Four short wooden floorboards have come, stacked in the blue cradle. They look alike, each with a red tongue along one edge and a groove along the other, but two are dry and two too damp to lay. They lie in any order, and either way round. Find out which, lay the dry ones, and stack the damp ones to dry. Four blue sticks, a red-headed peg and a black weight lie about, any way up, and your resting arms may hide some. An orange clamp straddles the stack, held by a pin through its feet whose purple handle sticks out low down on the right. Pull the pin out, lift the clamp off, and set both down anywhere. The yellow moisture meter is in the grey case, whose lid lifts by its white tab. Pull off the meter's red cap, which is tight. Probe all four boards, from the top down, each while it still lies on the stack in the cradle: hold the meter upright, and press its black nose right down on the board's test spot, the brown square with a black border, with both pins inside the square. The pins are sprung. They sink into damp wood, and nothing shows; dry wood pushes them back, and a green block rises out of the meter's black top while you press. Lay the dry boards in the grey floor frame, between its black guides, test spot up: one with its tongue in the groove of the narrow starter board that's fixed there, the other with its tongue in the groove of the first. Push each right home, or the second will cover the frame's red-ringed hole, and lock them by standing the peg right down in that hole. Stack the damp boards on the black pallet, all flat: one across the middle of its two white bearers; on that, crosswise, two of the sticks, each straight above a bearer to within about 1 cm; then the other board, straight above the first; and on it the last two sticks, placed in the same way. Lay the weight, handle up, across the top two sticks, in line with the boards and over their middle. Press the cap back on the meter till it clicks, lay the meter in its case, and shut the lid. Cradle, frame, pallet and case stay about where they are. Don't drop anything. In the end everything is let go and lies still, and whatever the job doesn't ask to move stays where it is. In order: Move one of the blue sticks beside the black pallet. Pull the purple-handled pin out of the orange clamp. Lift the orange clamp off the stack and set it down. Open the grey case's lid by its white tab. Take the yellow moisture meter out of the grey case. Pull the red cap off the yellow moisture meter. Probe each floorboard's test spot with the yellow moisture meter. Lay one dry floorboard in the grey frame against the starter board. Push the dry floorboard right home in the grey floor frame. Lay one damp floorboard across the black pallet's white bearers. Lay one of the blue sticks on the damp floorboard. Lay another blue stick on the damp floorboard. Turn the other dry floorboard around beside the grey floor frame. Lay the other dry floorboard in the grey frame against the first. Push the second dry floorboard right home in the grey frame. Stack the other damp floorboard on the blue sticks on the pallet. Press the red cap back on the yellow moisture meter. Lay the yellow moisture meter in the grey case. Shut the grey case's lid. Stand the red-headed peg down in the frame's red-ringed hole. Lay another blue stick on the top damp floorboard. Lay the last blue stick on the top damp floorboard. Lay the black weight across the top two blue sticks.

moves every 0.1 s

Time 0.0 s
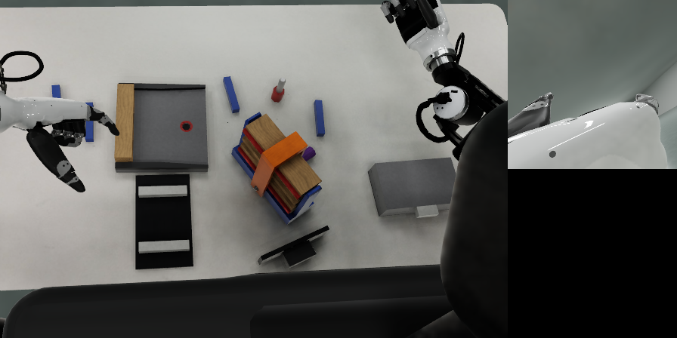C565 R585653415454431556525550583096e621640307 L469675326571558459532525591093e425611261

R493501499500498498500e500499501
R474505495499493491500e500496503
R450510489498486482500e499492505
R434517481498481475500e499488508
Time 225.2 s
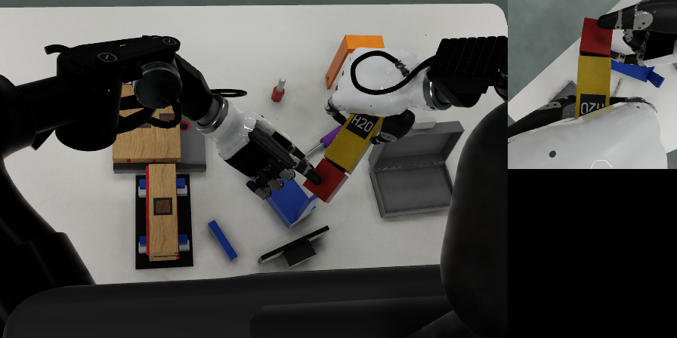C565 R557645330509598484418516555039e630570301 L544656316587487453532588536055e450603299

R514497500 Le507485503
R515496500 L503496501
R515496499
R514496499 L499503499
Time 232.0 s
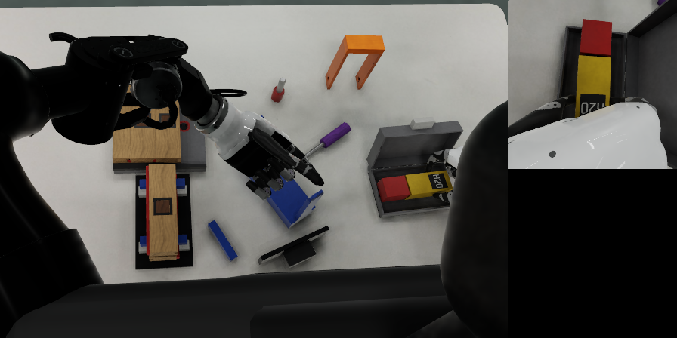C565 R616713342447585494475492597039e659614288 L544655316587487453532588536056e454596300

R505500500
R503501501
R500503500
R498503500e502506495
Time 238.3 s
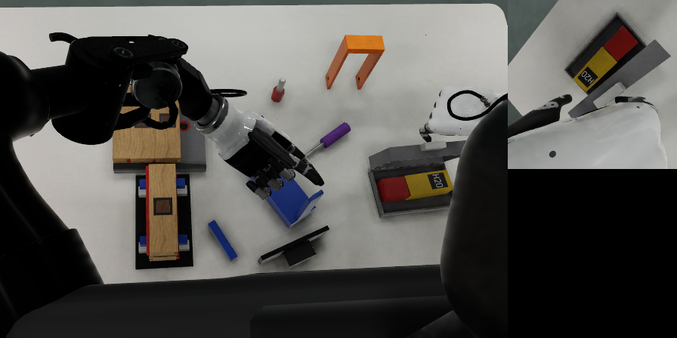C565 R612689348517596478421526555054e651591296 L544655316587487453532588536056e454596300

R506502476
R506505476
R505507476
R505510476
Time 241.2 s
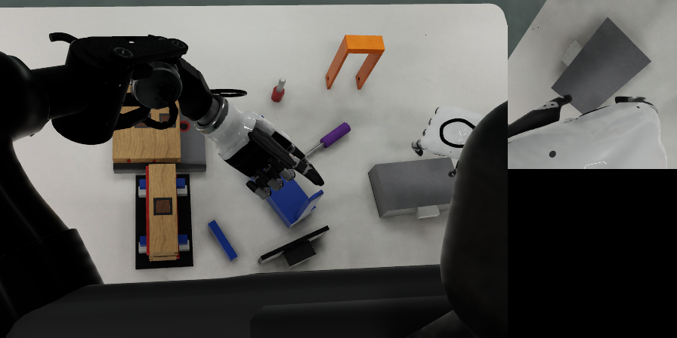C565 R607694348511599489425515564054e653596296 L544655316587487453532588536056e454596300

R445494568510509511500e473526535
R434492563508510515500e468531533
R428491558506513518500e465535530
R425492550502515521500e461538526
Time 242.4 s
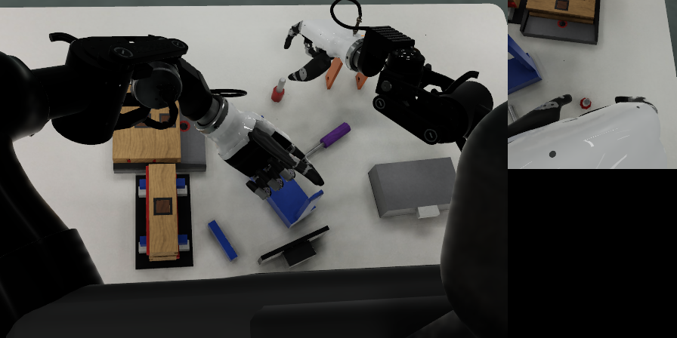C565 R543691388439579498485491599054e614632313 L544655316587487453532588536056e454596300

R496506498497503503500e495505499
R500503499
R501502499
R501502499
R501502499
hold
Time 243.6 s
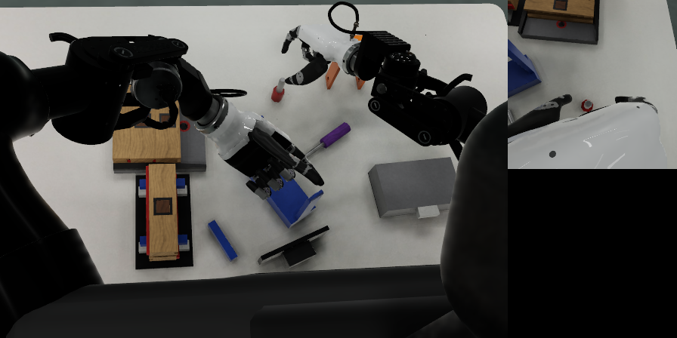C565 R543695388438578498486492599052e612633313 L544655316587487453532588536056e454596300

R498522499500497500490
R499521498
R498516499500498500492
R499513499499499500491
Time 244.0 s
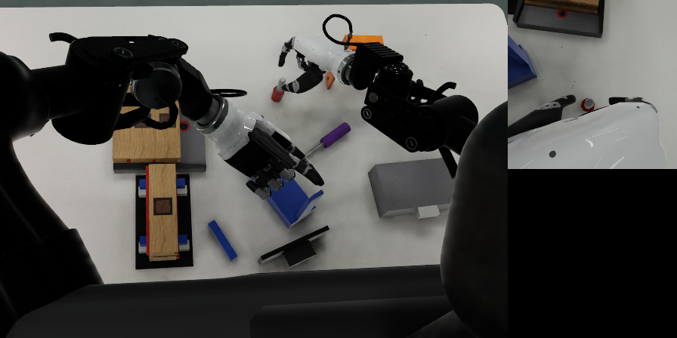C565 R543702388438578496484492598038e608636312 L544655316587487453532588536056e454596300

R499511499
R498509499
R499509499
R499507499
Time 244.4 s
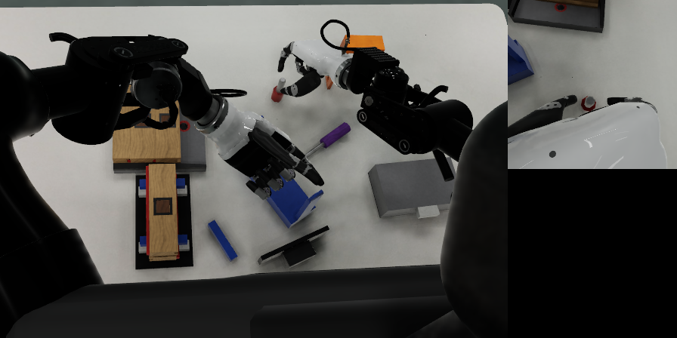C565 R543706387438578495484493598036e606637311 L544655316587487453532588536056e454596300

R499507499
R499507499
R499506499
R498503499
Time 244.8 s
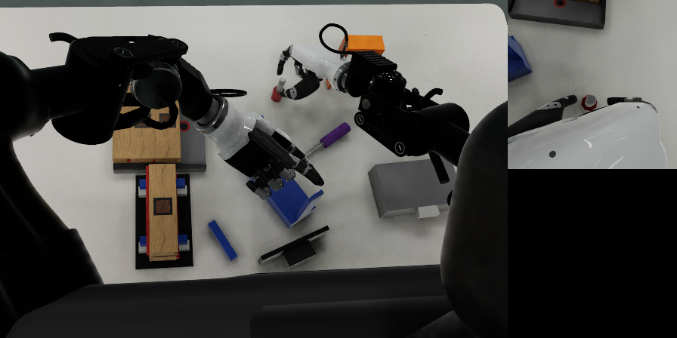C565 R543708387438578495484493598036e604638311 L544655316587487453532588536057e454596300

R498501499
hold
hold
R499501499501499500467
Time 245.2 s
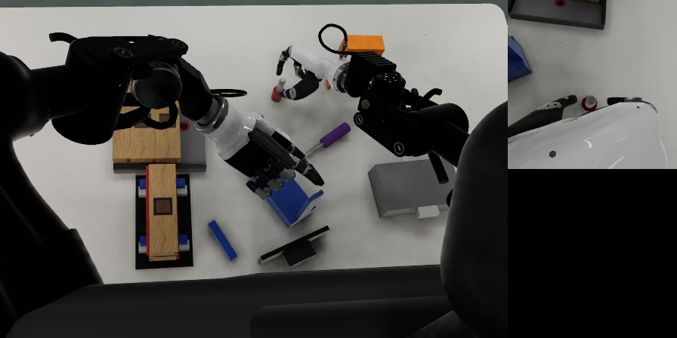C565 R542708387438579496484493598023e604638311 L544655316587487453532588536057e454596300

R499500500501499500467
R500500499500499500495
R500500500500500500494
R500500500500500500494
R500496499
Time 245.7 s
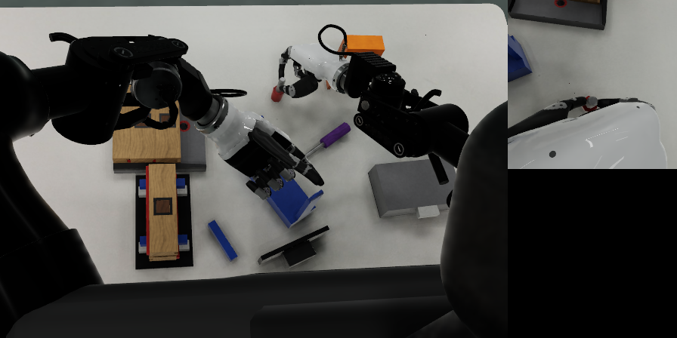C565 R542708387438579495483492598011e605638311 L544655316587487453532588536057e454596300

R500492499
R501484499
R502477499
R501479501
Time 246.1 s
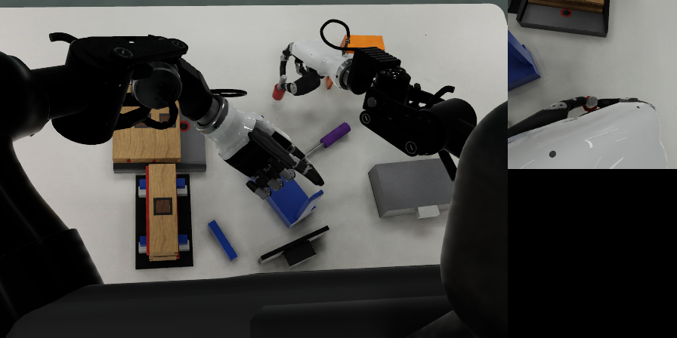C565 R542702385439579495483493598011e609636312 L544655316587487453532588536057e454596300

R502485502
R501492501
R501495502
R500497502
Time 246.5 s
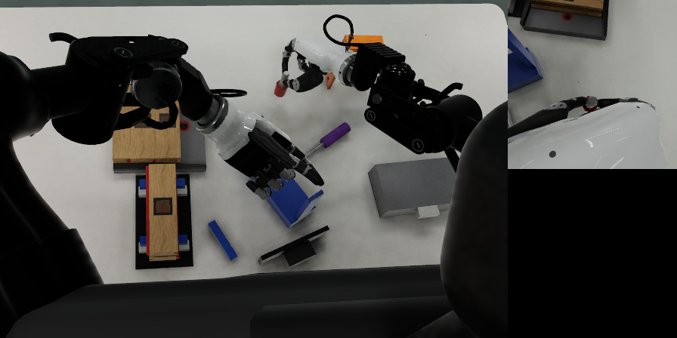C565 R542700385438579495483493598011e611635312 L544655316587487453532588536057e454596300

R500498502
R500498502
R500498502
R500498502
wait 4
R490494494497499507494e503502499
R468476478492497524494e511507494
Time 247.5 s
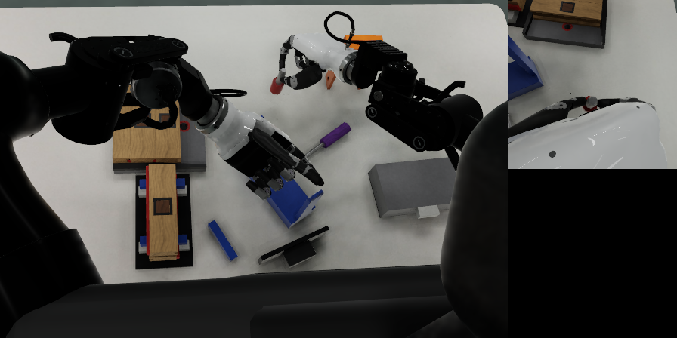C565 R540698385435576494483493598011e612635312 L544655316587487453532588536057e454596300

R453447465488496543494e522514488
R458413465489496554494e528518483
R481392476493499555494e529517481
R504398486497501547494e525514482
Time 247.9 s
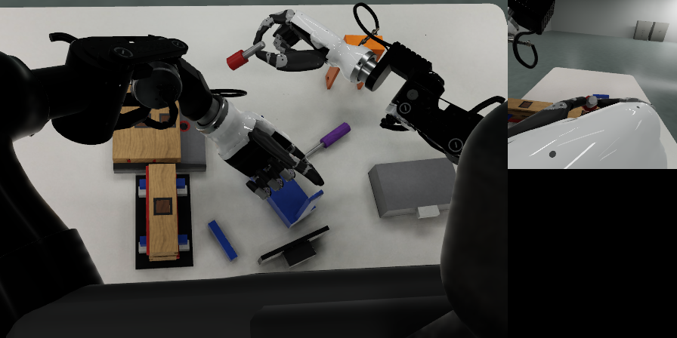C565 R524657372401502483483492598011e622642306 L544655316587487453532588536057e454596300

R514434493500501529494e517509487
R509476497500500511494e508504494
R503497498
R500501498
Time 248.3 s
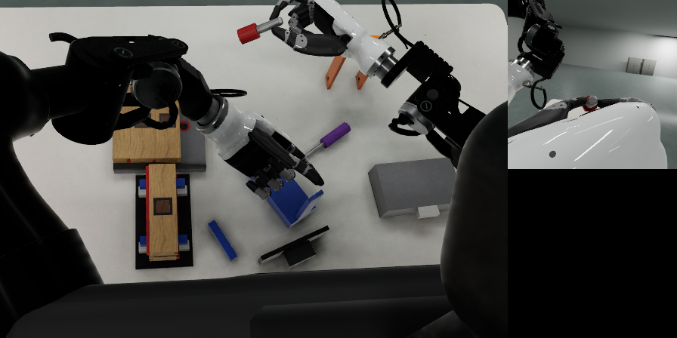C565 R527646371403485484485489598011e625644303 L544655316587487453532588536057e454596300

hold
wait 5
L501499504499498498500e499503500
L504496514498492493500e496510500
L507492528497484486500e491519498
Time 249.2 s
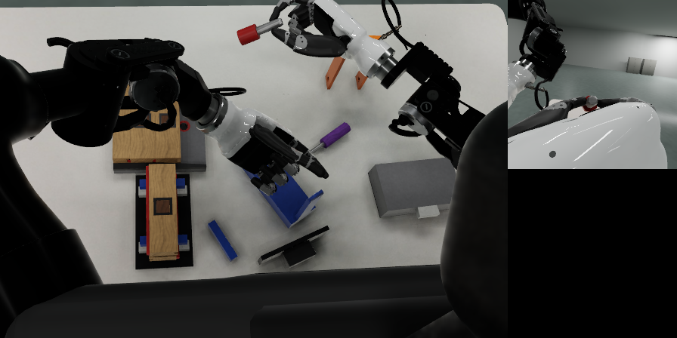C565 R527646371403485483485489598011e625644303 L546653320589480460536585537057e453599300

L502491542496477481500e487527496
L492494554495472478500e485533494
L478499562494467478500e484536490
L462506564495465480500e483536486
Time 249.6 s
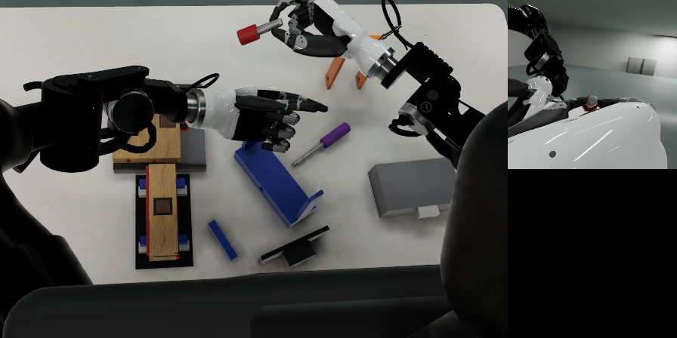C565 R527646371403485483485489598011e625644303 L544649340588453494544576548057e448610298

L448514560496464483500e484535484
L441520552496465487500e486531482
L441522538497470490500e488526483
L449520525498477493500e491519486
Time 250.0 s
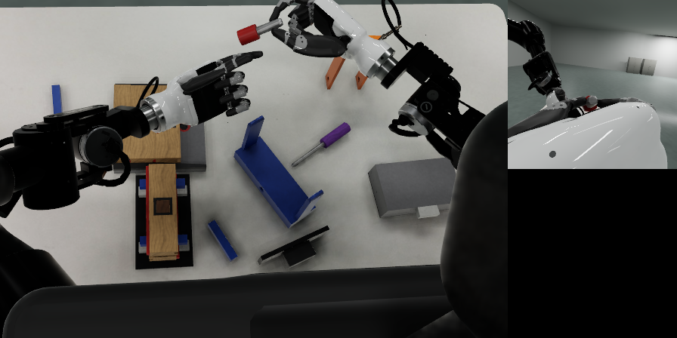C565 R527646371403485483485489598011e625644303 L519654363566435537530569566057e442622291

L467515514499486497500e495512491
L486507505499494499500e498505496
L496502501
hold
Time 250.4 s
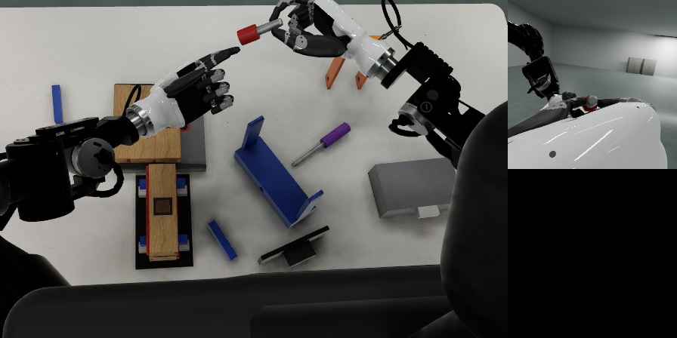C565 R527646371403485483485489598011e625644303 L514657366562434543526569568057e441625290

L498501501
L498501501
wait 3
L503496502500500501495
L507492505500500501495
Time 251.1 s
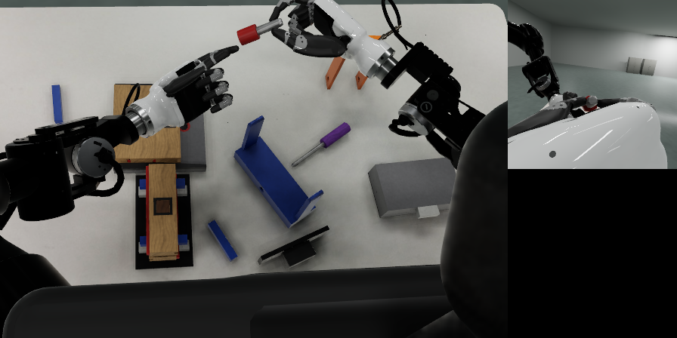C565 R527646371403485483485489598011e625644303 L513657366562435544525569568057e441625290

L510489506501500500491
L512489506501500500492
L513489505
L509492503
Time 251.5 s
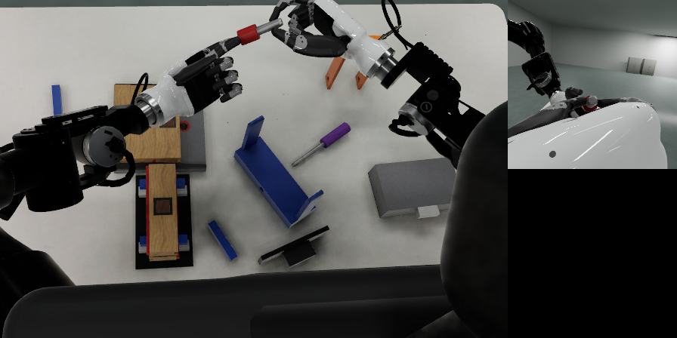C565 R527646371403485483485489598011e625644303 L517653369562435544524569568049e442623291

L508493502
L509493504
L508494502500501500460
L505497500500501500460
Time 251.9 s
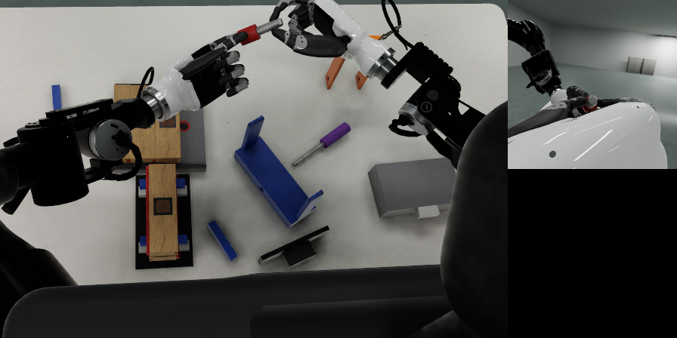C565 R527646371403485484485489598011e625644303 L519651370562435544524569568021e443622292

L503499500500501500484
L502499499500501500484
L502499499500501500484
L502499499
L502499499
L502500499
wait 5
R500500500500500500531
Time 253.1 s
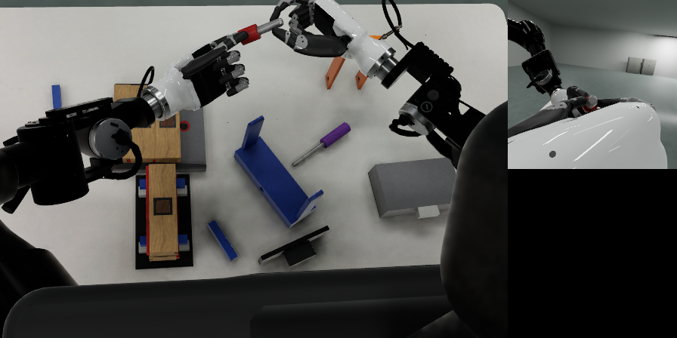C565 R527646371403485484485489598012e625644303 L519651370562435544524569568021e443622292

R500500500500500500531
R500500500500500500519
R500500500500500500505 L496499503
L496500503
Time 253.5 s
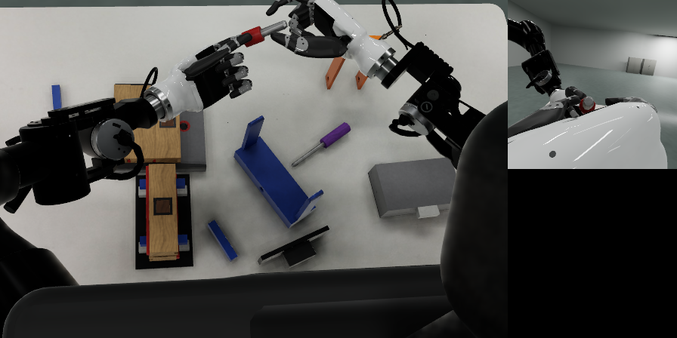C565 R527646371403485484485489598030e625644303 L520651369563435543526569567021e443622293

L497500502
L498500501
R506497501500500500510
R511494503500500500510
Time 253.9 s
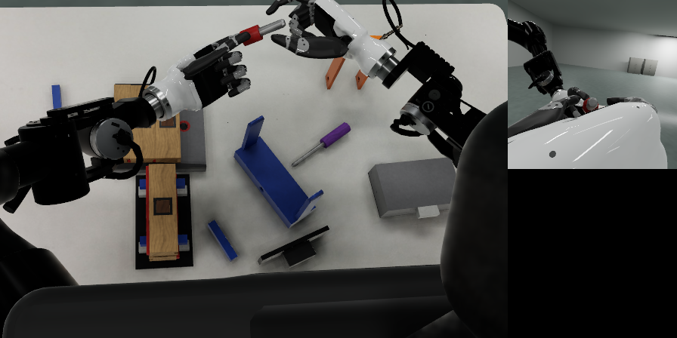C565 R528645370403485483484489598035e627643303 L520651370562435543525569568021e443622292

R524492506500501500516
R533490506500501499513
R525494505500502499508
R526499503500501500508
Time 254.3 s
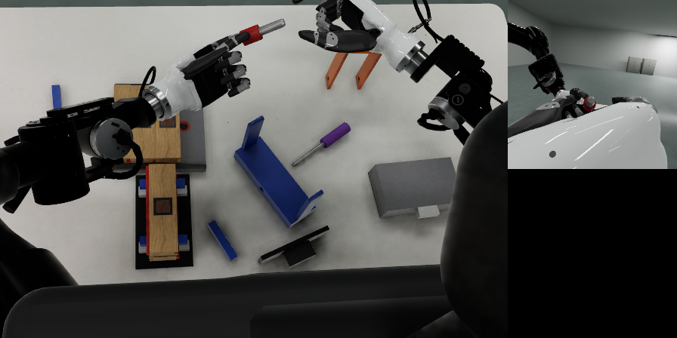C565 R537642371403485483484489598048e633641301 L520651370562435543525569568021e443622292

R530501500500500500507
R527501503500502499505
R521500502500501500507
R519500501500501500507
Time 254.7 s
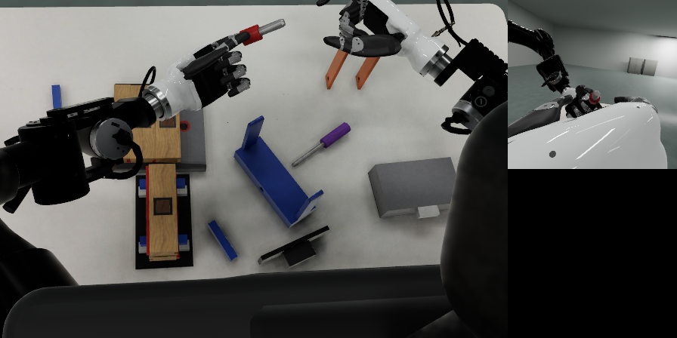C565 R546642371403485483484489598053e638640298 L520651370562435543525569568021e443622292

R520501503500502500505
R516500501
R513500501
R509500501
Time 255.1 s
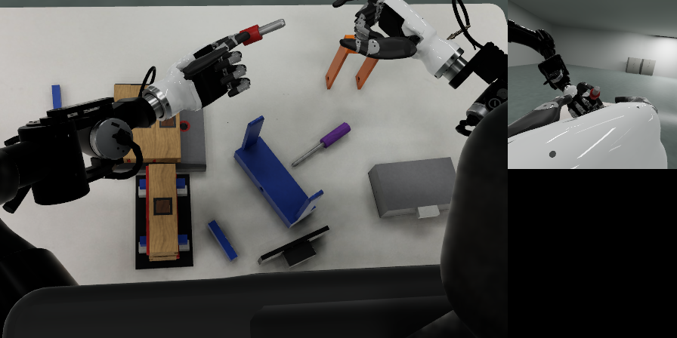C565 R551642371403485484485489598054e641639296 L520651370562435543525569568021e443622292

R508500502500500500505
R509499501500500500505
R511500503
R510500502
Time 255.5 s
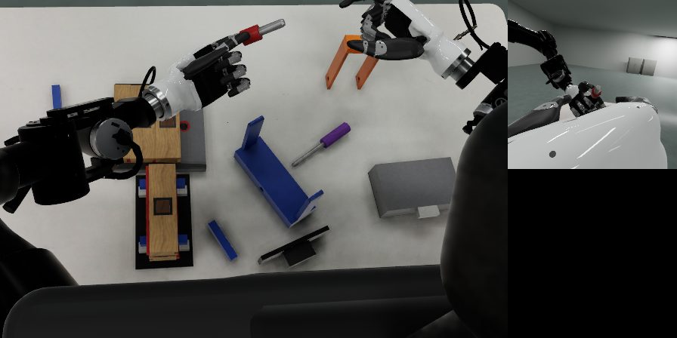C565 R554642371403485483485489598055e642638296 L520651370562435543525569568021e443622292

R508500502
R506500503
R504500503
R503500502
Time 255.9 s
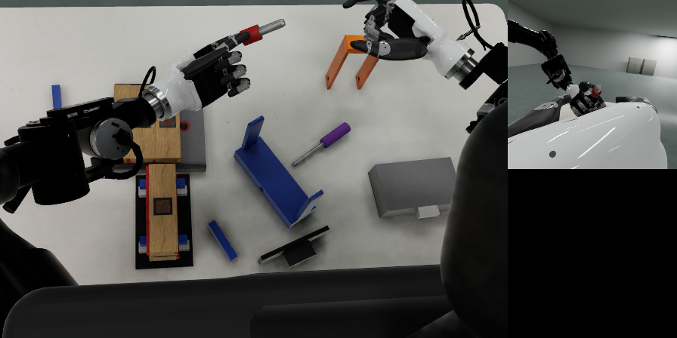C565 R555642371403485483485489598055e643638295 L520651370562435543525569568021e443622292

R503500502
R503500502
R502500502
hold
hold
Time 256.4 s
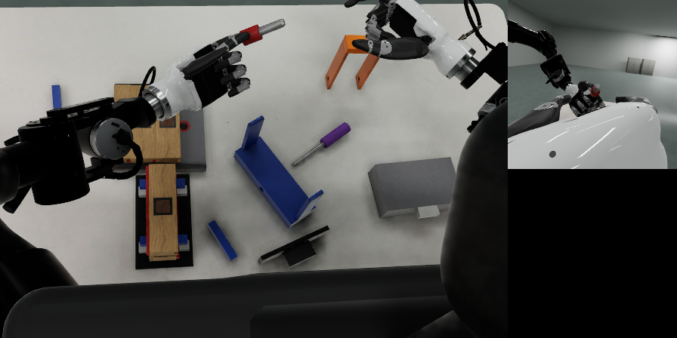C565 R556642371403485484485489598055e643638295 L520651370562435544525569568021e443622292

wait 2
L503499499501502501490e500499501
L510497494502507506490e501494502
L520495488504513512490e501487504
L523494485507518518490e502481505
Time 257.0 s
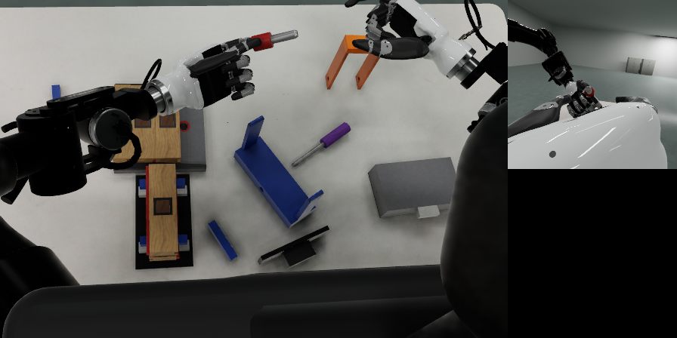C565 R556642371402485484485489598055e643638295 L525650366575442532525570567021e444618293

L521499482508521524490e503476506
L512504483508520529490e503472505
L501507486509519532490e503470503
L489509492509516534490e503470502
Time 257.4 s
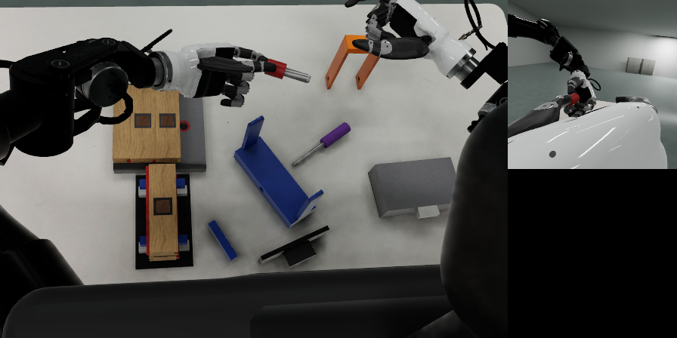C565 R556642371402485484485489598055e643638295 L529654359598479501514571568021e445608295

L478510499508512534490e503471500
L471507505508508532490e503473499
L469503508507505527490e503477498
L473499508506503521490e502483498
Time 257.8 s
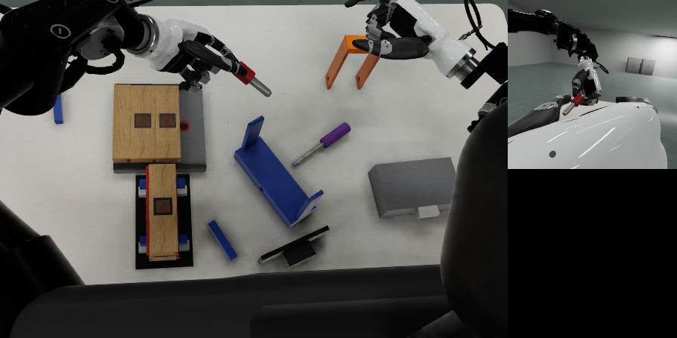C565 R556642371402485484485489598055e643638295 L518658360597523490492566575021e446599295

L482498506504501513490e501489498
L493497503502500504490e501495499
L497500501
L499500500
